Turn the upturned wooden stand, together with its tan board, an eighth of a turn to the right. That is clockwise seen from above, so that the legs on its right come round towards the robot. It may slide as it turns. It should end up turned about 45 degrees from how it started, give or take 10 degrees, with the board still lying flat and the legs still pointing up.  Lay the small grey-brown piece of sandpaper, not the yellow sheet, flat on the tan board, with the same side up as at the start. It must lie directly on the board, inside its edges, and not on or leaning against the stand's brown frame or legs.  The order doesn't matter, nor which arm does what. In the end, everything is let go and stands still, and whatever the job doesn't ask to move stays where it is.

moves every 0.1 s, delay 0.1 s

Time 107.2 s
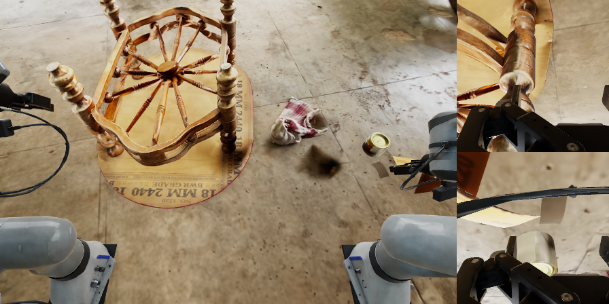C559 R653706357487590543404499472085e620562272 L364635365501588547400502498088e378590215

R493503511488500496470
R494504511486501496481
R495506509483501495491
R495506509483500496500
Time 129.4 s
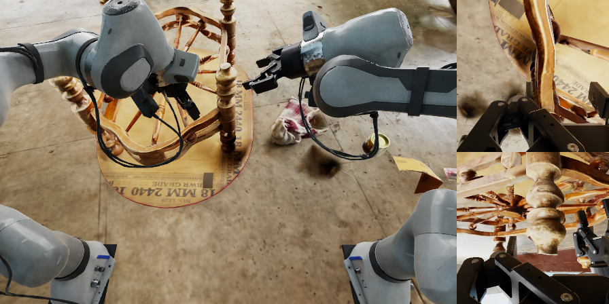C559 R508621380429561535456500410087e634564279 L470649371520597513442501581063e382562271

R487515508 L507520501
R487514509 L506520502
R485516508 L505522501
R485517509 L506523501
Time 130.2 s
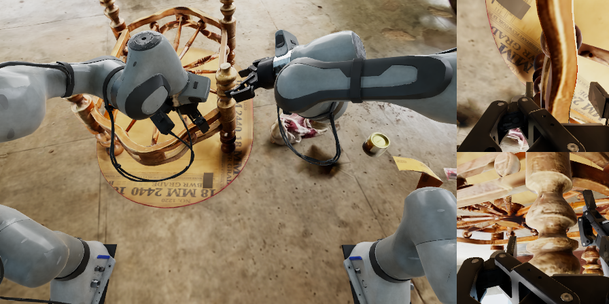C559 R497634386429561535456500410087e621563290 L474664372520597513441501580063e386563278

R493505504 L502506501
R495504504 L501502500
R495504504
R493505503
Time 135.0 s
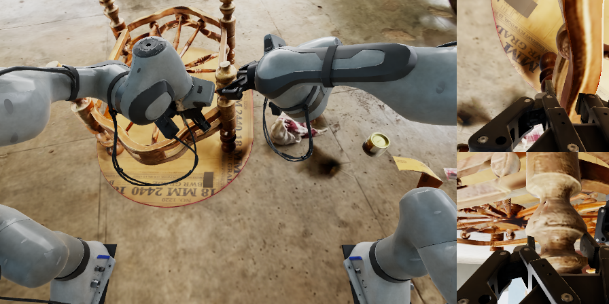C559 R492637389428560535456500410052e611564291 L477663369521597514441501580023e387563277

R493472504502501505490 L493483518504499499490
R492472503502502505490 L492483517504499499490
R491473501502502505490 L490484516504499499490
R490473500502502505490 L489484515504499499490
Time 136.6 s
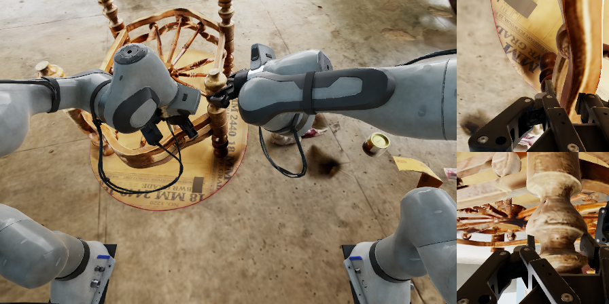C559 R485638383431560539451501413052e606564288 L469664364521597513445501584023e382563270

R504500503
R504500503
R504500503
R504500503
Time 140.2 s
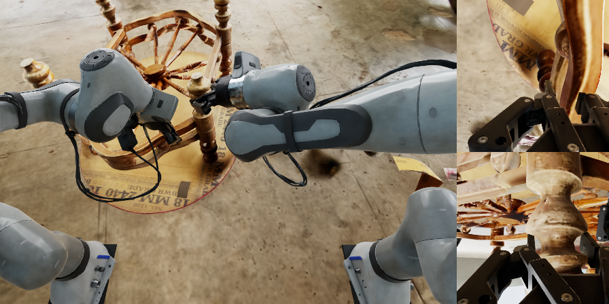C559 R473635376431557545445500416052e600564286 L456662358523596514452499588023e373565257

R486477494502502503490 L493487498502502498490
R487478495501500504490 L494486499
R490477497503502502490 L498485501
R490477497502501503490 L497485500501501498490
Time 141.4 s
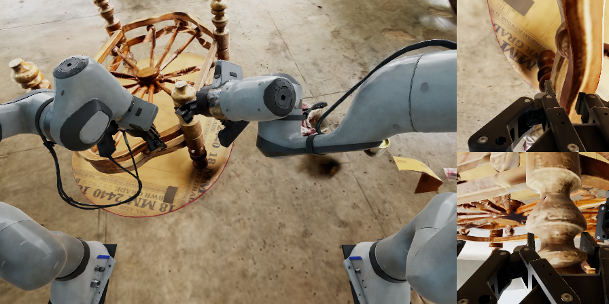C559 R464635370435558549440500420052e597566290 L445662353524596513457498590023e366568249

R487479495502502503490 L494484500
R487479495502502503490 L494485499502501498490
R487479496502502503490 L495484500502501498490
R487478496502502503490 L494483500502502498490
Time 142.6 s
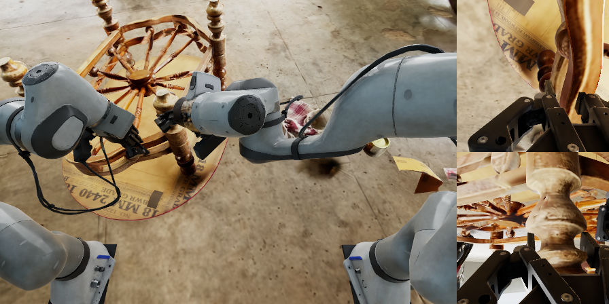C559 R453636364440560553434501425052e592567291 L433664349525596511463498593023e359574240

R500500500500500500490 L500500500
R507500503 L508500502
R507498504 L512498504
R507498504 L512498504
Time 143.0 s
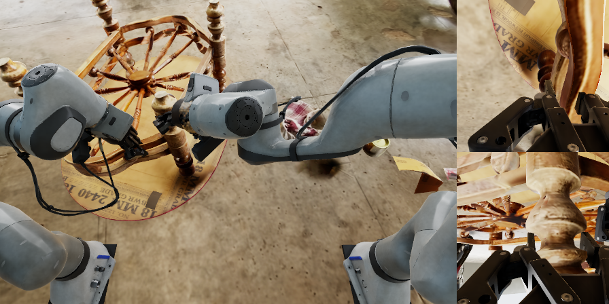C559 R453636363439560553435500424052e591567291 L433664348524596511463499593023e359574240

R506498503 L511498504
R506498503 L511499504e505494509
R506498503 L511498504
R506498503 L510499504
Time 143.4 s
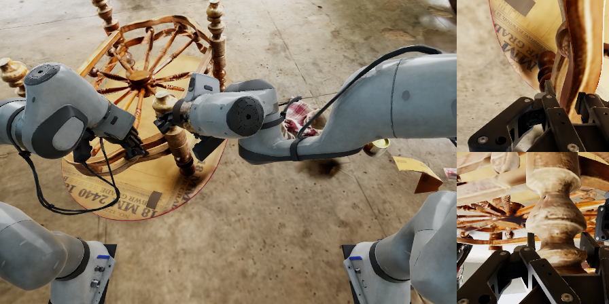C559 R453636363439560552435500424052e591567291 L433664348524597511463499593023e359573240

R505498503e503499499 L510499504e503496507
R505498503 L510499504
R505498503 L510499504
R505498503 L509499504e503496507
R505498503 L509499504
R504498503 L509499504
R504498503 L509499504e503496506
R503493504 L510495505
R502488504501501501490 L511492507502500498490
R501484505502501502490 L511488509503500497490
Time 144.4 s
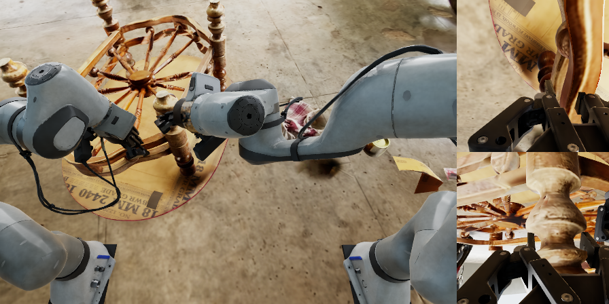C559 R453636363439560552435500424052e592567291 L434664348524597511463499593023e359573241

R500500500500500500490 L500500500500500500490
hold
L498504498
L498504498
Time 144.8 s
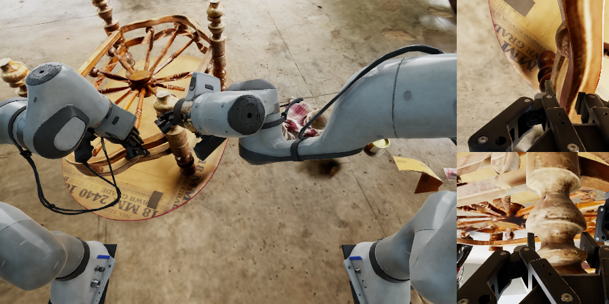C559 R453636363440560552435500424052e592567291 L434664349524597511463498593023e359573241

L498504498
L498504498
L498504498
R500500500500500500525 L498504498499500500517
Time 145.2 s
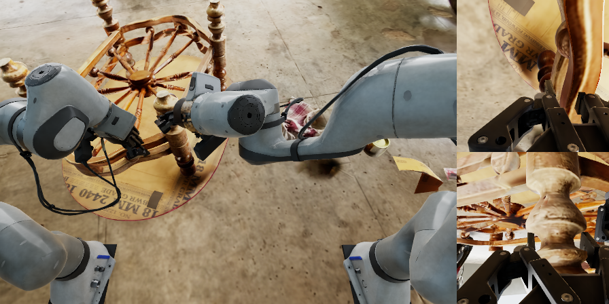C559 R453636363440560552435500424052e592567291 L434664349524596511463498593023e359573240

R500500500500500500525 L498504498499500500517
R500500500500500500525 L498504498499500500517
R498500498500499500518 L501501499500501500509
R497500496500499500509 L503499499
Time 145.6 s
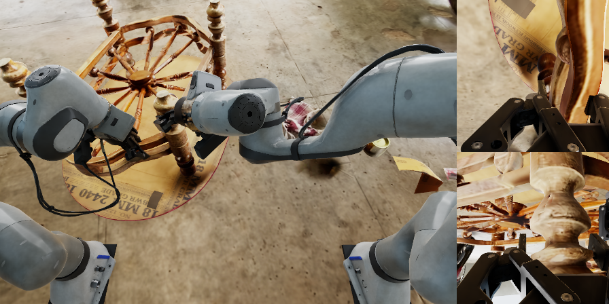C559 R454636364440560552435500424077e592567291 L433665348524596511463499593040e359573240

R499501498 L502500499
hold
hold
hold
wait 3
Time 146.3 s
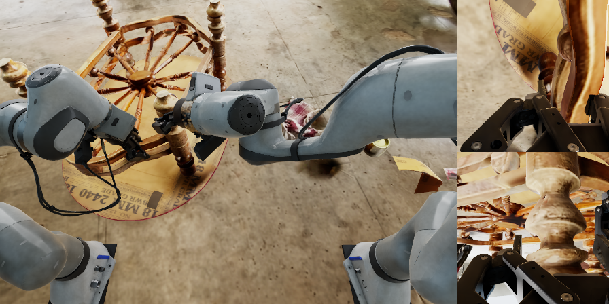C559 R453636363439560552435500424077e592567291 L433665348524597511463499593040e359573241

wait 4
R499502500501496502500 L500502500499500501500
R499504500502491503500 L500503499497499501500
R501506502503489504500 L500502500
R501505501503490504500
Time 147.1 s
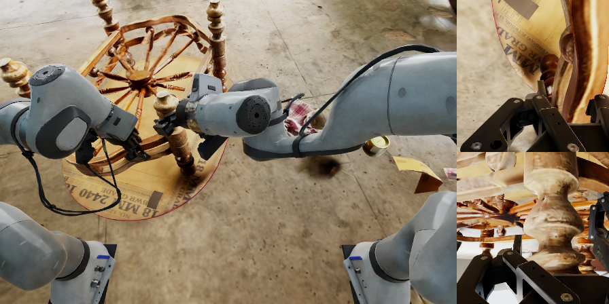C559 R453638363432557547443500418077e591568293 L434666348523597508462501593040e360572242

R500501499501495503460 L499500500501500500461
R498499500500499501460 L499500500501500500461
R498499499500500500460 L499500500500500500464
R500500500500500499460 L499501500500500500473
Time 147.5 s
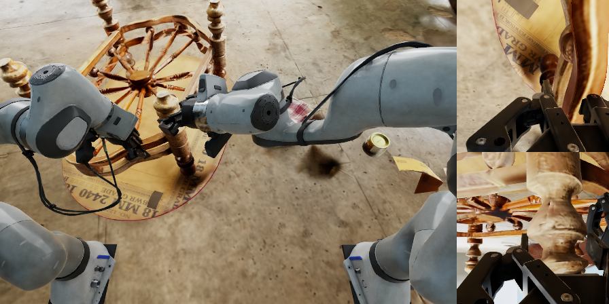C559 R453638363429554544447500415054e590569294 L433666348523597509462500593023e360572242

R501500501500500500460 L500501498499500501478
R501500501500500500460 L500501498499500500478
R501500501500500500460 L500501498499500500478
R501500501500500500460
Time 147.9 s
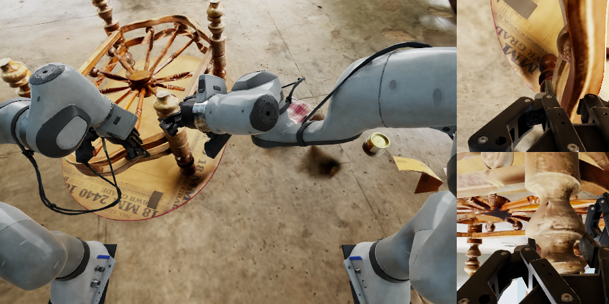C559 R453638363429554544447500415051e590569294 L433666348523597509462500593023e360572242

hold
hold
hold
hold
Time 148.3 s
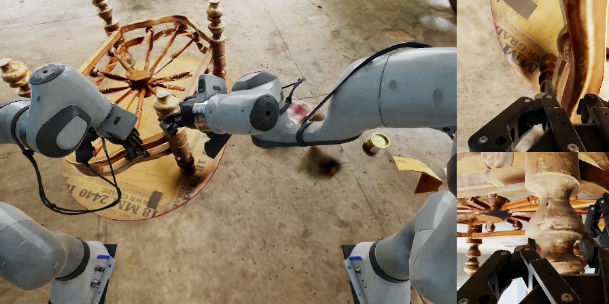C559 R453638363429554544447500415051e590569294 L433666348523597509462500593023e360572242

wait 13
R500495501 L501497500500500500490
R499490502501500501490 L502494502501500499490
R499485503502500502490 L503491503
R498480504502500503490 L503487505502500498490
R497478504503500503490 L504486506503500498490
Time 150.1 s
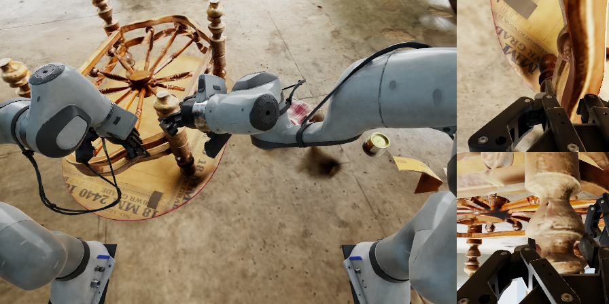C559 R453638363429554544447500415051e590569294 L433666348523597509462500593023e360572242

R497475505503500503490 L504484506503500498490
R497474505503500504490 L505483507503499498490
R497473505503500504490 L505483507503499498490
R496472505503500504490 L505482507503499498490
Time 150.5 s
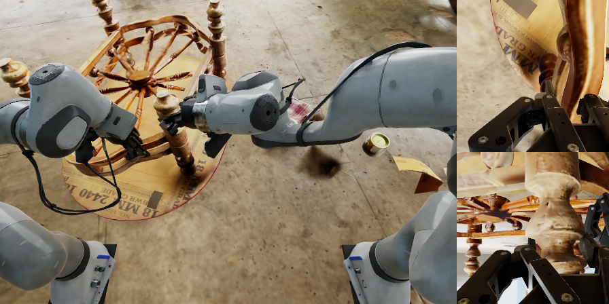C559 R453638363428554544448500415051e590569294 L434666348523597509463500593023e360572242

R495472505503500504490 L504482507503499498490
R495471505503501504490 L504481508503499498490
R495470505503501504490 L504481508503499498490
R495470505503501504490 L504481508504499498490
R495470505503500504490 L504481508504499498490
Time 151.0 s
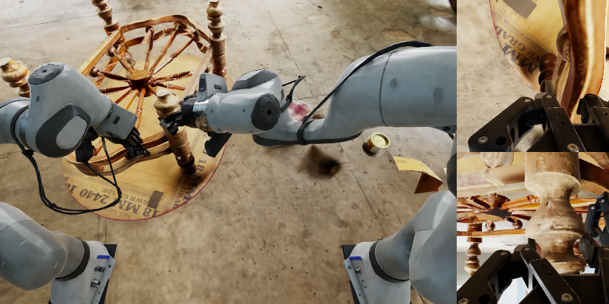C559 R453637364428554544447500415051e590569294 L434665349524597510463500593023e360572242

R494471504503501504490 L503481507503499498490
R493471503503501504490 L502482507503499498490
R491472502503501504490 L500483506503500498490
R490472501503501503490 L498483505503500498490
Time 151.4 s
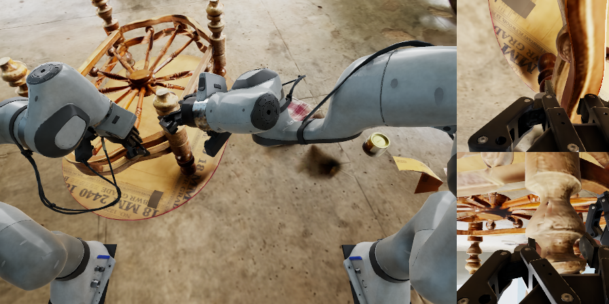C559 R452637364428553545447500415051e590569294 L433664349524597510463499593023e359573241

R488473500503501503490 L496484504503500498490
R487473499503502503490 L495484504503500498490
R485473499503502504490 L494484503503501498490
R484473499503502504490 L492483503502501498490
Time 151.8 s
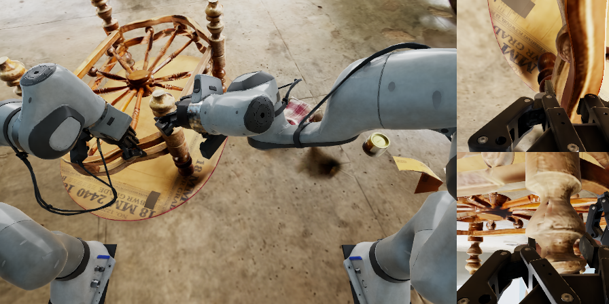C559 R450637362429554546445500416051e589569294 L430665348524597510465499594023e358575238

R484473499503502504490 L492483503502501498490
R484473499502502504490 L492483503502501498490
R485474498502502504490 L492484503503501498490e498509486
R484474498502502504490 L492484503503501498490e499509486
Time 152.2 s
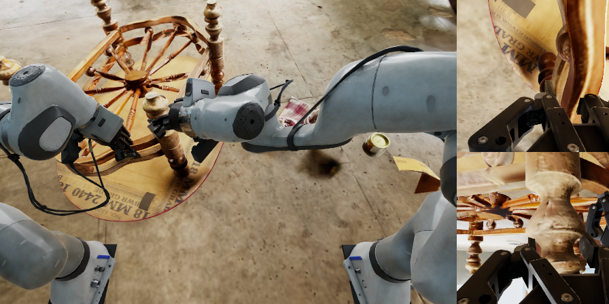C559 R446637360430553548443500418051e587570294 L426664346525596509467499594023e356577235

R484474498502502504490 L492484503503500499490
R484473499502502503490 L492483503503500499490
R484473499502502504490 L492483504503500498490
R484473499503502504490 L491483503502501498490
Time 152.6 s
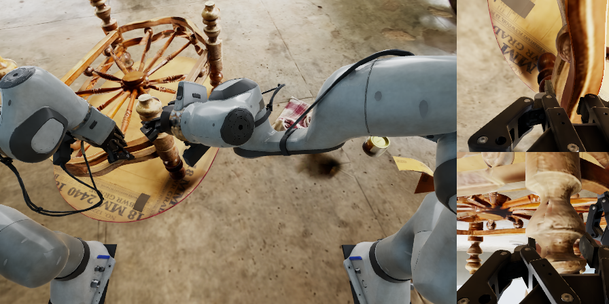C559 R442637359432554550441500419051e584571294 L421664345524597509469499595023e356579231

R484474498503502504490 L491484503
R484473499502502503490 L492483503502501498490
R484473499502502503490 L492483504503501498490
R484473499503502503490 L491484504503501498490
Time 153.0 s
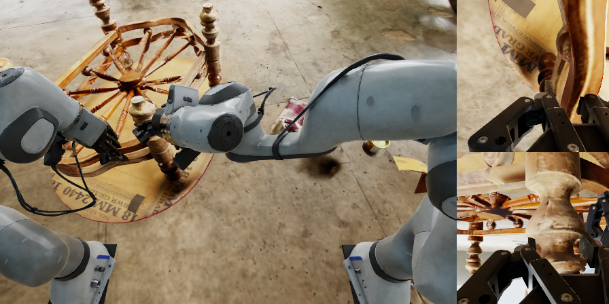C559 R437637357433554551439500421051e582572294 L417664344525596508472499596023e355582229

R484474499503502504490 L491484503503501499490
R484474499503501504490 L491484504503501499490
R484473499503501504490 L491483504503501499490
R484473499503501504490 L491483504503501499490
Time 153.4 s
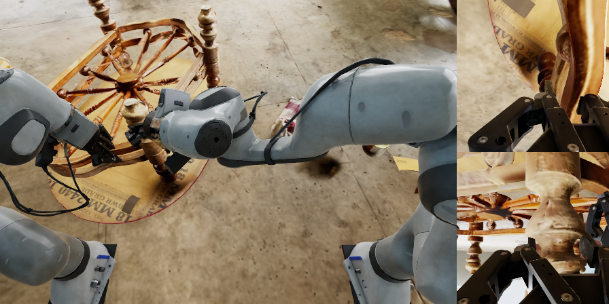C559 R433637355434553553438500422051e579573294 L413665343525597508474499597023e354585226

R483473499502502503490 L490483503
R483474499502502503490 L490484503502501499490
R484473499502502503490 L490484503
R484473500503502504490 L490484504502501498490
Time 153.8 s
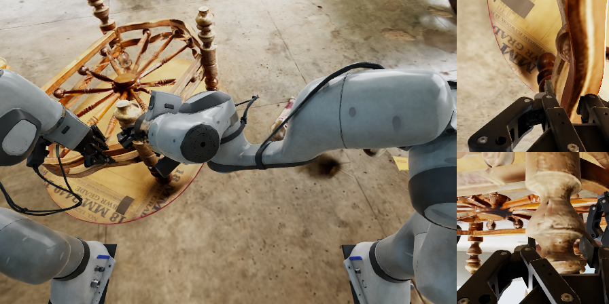C559 R429637354436554554436500424051e576575294 L408665342525597507476499597023e354587223

R484473500503501504490 L490484504503501498490
R484473500503502504490 L490484504503501498490
R484474500503502503490 L490484504
R484474500503502503490 L489484504502500499490
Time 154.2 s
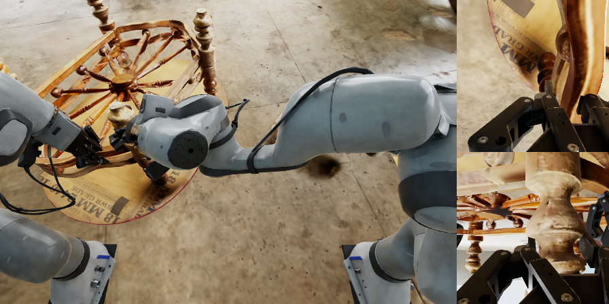C559 R425637353437553556434500425051e573576293 L403665341525597507479499598023e354589221

R484473500502502503490 L489484504502500499490
R484473500503501503490 L490484504503501499490
R484473501503501503490 L490484504503501499490
R484474500503501503490 L489484504503501499490
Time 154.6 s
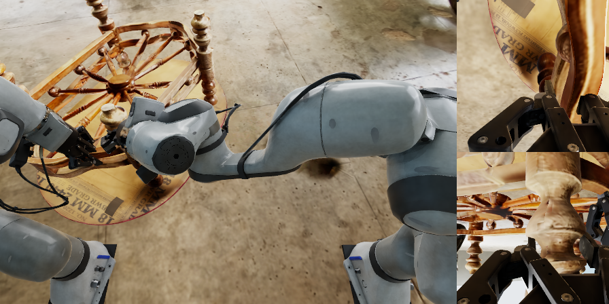C559 R421637351438553558432500427051e570579293 L399665341525597506481499598023e355591219

R484474500503502503490 L488484504
R484473501503502503490 L488484504502501499490
R484473501503502503490 L489484504
R485473501503501503490 L489484504502501499490
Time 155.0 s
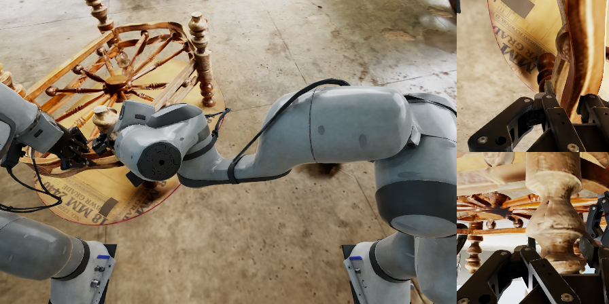C559 R416637350440553559430501428051e566581293 L394665340525597505483499599023e356592218

R485474501503501503490 L489484504503501499490
R484474501503501503490 L488484504503501499490
R484474501503502503490 L488485504
R484474501503502503490 L488485504502501499490
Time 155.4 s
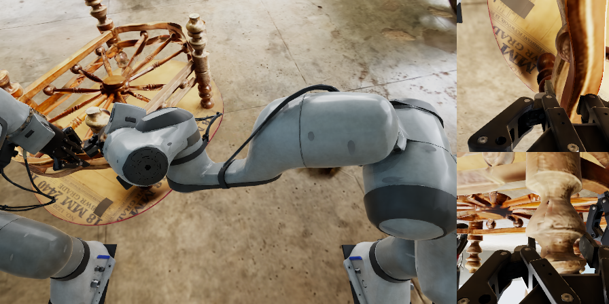C559 R412637349441553561428501430051e563584293 L390665339525597505486498599023e356593217

R485474501503501503490 L488484505
R485473502502501503490 L488484505502501499490
R486474502502501503490 L489484505
R486474502503501503490 L490485504502500499490
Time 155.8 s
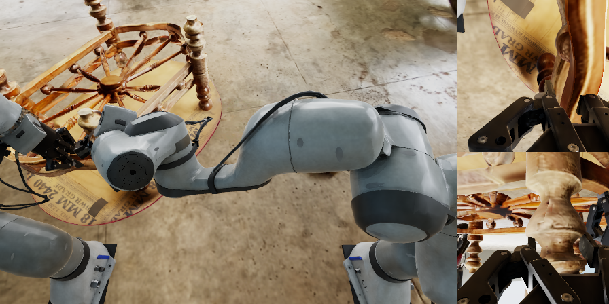C559 R408637348443553562427501432051e560587293 L385664339525597505488498599023e357593216

R488475502503501504490 L491486504
R490474502503501504490 L493485505502500499490
R491474503503500503490 L495485505
R492474503503500503490 L496484505
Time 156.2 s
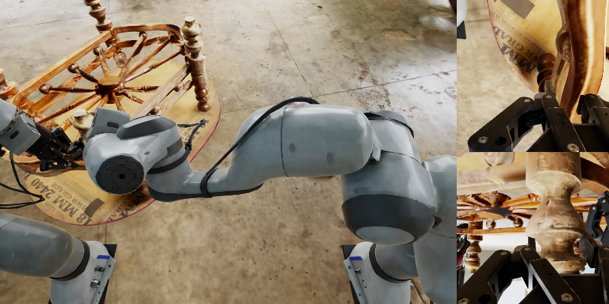C559 R405637348443553563426501433051e557590293 L383665339525597504489498599024e357593216

R494477503502500503490 L497487504
R496481502 L499489503
R497486501501500502490 L499492501501500499490
R498488501500500501490 L499493500500500500490
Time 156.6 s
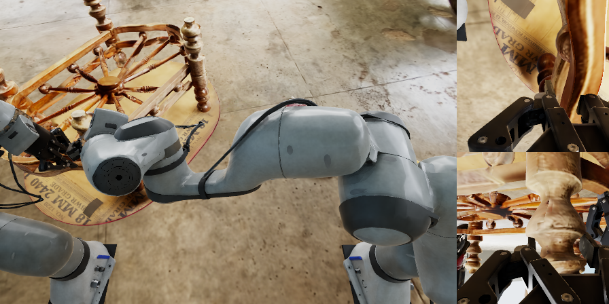C559 R405638347444553563426501433051e557590293 L382665339525597504490499599023e357593216

R498489502 L499493500
R498489502 L499494500
R498492501 L499495499
R499495501500500501490 L499497498499500500490
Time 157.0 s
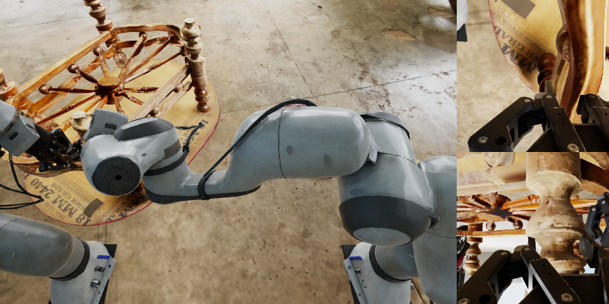C559 R405638347444554563426501433051e557590293 L382665339525597504490499599023e357593216

R499498500 L499499497
R499501500499500500490 L499501496498500501490
R500502499 L499502496
R500502499 L499502496
R500502499 L499502496
R500502499 L499502496
R500502499 L499502496
R500502499 L499502496
R500502499 L499502496
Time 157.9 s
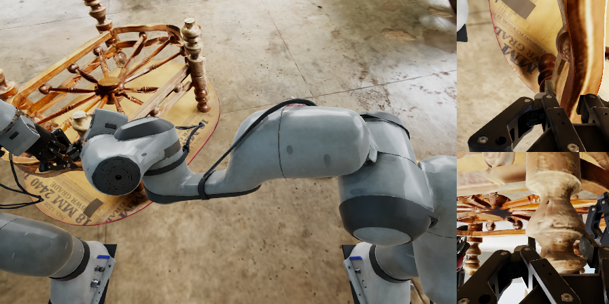C559 R405638347444554563426501433051e557590293 L382665339524597503490499599023e357593216

L499502496
L499502496
L499502496
L499502496
L499502496
L499502496
L499502496
R500502499499500500530 L499502496
R500502499499500500530 L499502496
R500502499499501500530 L499502496
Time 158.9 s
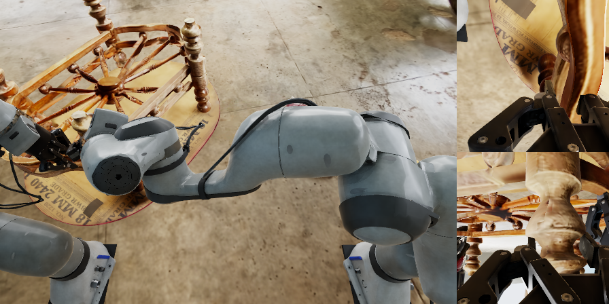C559 R405639347444555562426500433058e557590293 L382665339524597503490499599023e357593216

R498498499501500500522 L499502496
R498496498501500500513 L499502496
L499502496
L499502496
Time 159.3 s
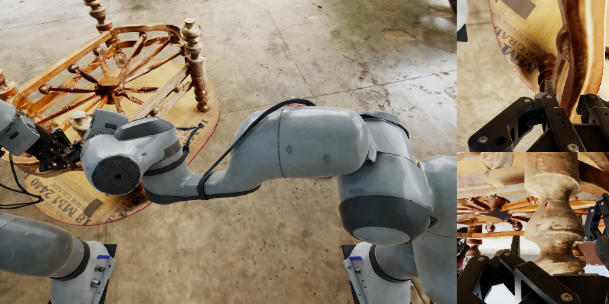C559 R405639347444555562426500433081e557590293 L382665339524597503490499599023e357593216

L499502496
L499502496
L499502496
L499502496
L499502496
L499502496
R500500500500497500500 L499502496
R500500500500493501500 L499502496
R501501500499489501500 L499502496
R502501500499487500500 L499502496
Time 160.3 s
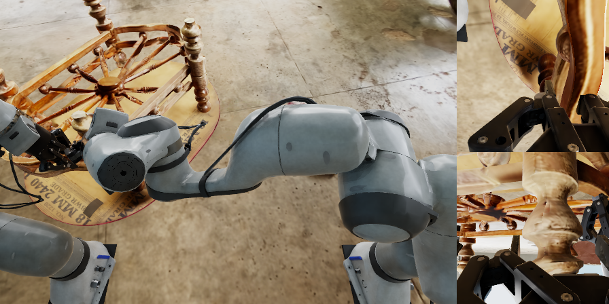C559 R404638347438554557432500427081e558590295 L382665339524597503490499599023e357593216

R501501499499485500500 L499502496
R501501498499484500500 L499502496
R502501499500484501500 L499502496
R502500498501484503500 L499502496
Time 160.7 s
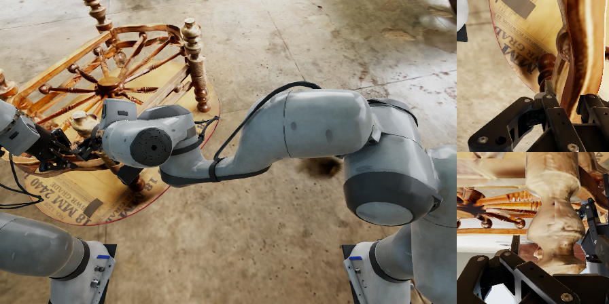C559 R404638347427554542450500413081e561589301 L382665339524597503490499599023e357593216

R501501497502484506500 L499502496
R500502499502484507500 L499502496
R500501500502485508500 L499502496
R500500499502486508500 L499502496
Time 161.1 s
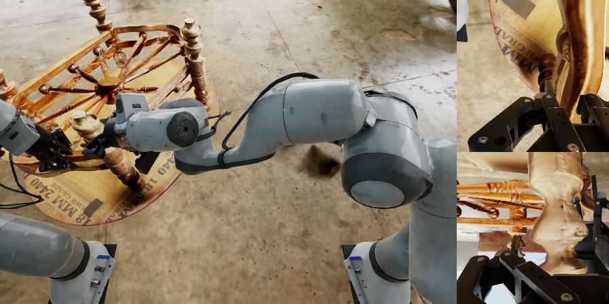C559 R404639346414545526471499404081e562591307 L382665339524597503490499599023e357593216

R500499498502488509500 L499502496
R499500499502490509500 L499502496
R499499499501495505460 L499502496
R499499499500499501460 L499502496
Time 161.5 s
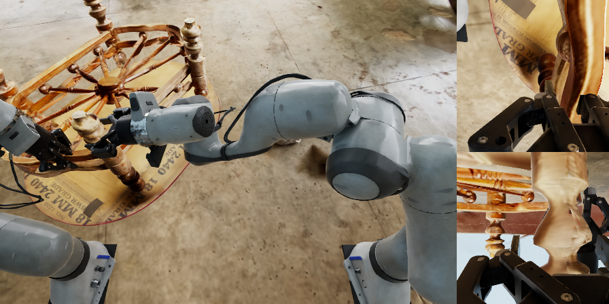C559 R404639346407535514485499401078e560595310 L382665339524597503490499599023e357593216

R500497500500501500460 L499502496
R501498500500500500460 L499502496
R501500503499501500460 L499502496
R502500506500501500460 L499502496
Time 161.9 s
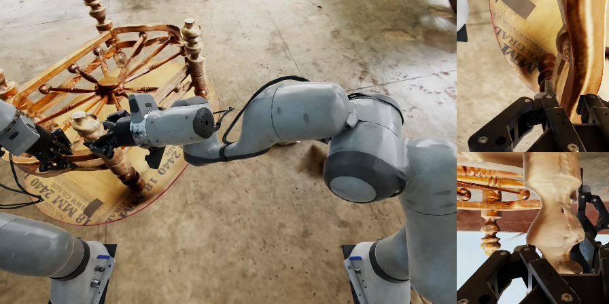C559 R404638344407535514485500401052e559596310 L382665339524597503490499599023e357593216

R502500506500501500460 L499502496
R502500506500501500460 L499502496
R502500506 L499502496
R502500506 L499502496
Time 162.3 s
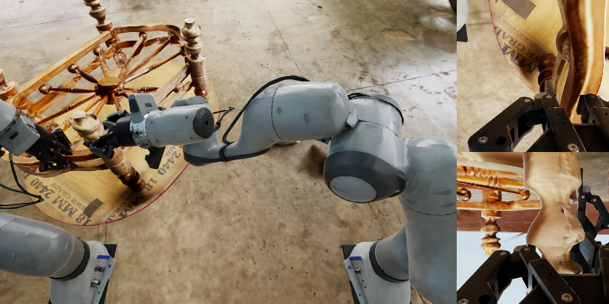C559 R404638344407535514485500401052e559596310 L382665339524597503490499599023e357593216

R502500506 L499502496
R502500506 L499502496
R502500506 L499502496
R502500506 L499502496
R502500506 L499502496
R502500506 L499502496
R502500506 L499502496
R502500506 L499502496
R502500506 L499502496
R502500506 L499502496
R502500506 L499502496
R502500506 L499502496
R502500506 L499502496
R502500506 L499502496
R502500506 L499502496
R501495506500501501490 L499499497
R500489506 L499495499500499500490
R500484507500501503490 L499492501
R499479507500501504490e502498500 L499489502501499499490
R499477507500501505490 L499488503
R499474508500501505490 L499486504502499499490
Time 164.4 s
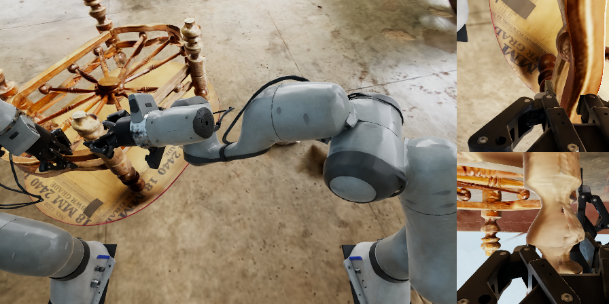C559 R404638344407535514485499401052e559596310 L382665339524597503490499599023e357593216

R498473508501501505490 L500486504
R498472508501501505490 L500485505502499498490
R498471508501501505490 L500484505503499498490
R498470508501501505490 L500484505503499498490
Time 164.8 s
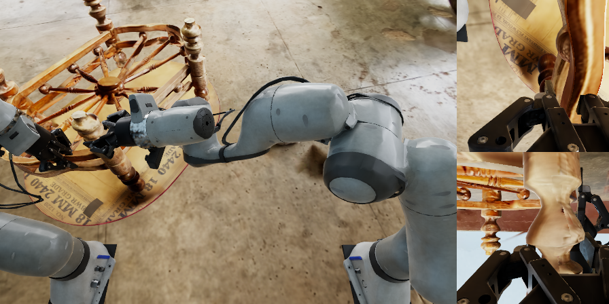C559 R404638344407534514485499401052e559596309 L382665339525597504490499599023e357593216

R498469508501501505490 L500484505503499498490
R498469507501500505490 L500484505502499499490
R498469507501500505490 L500484506502499499490
R498468507501500506490 L500484506503499499490
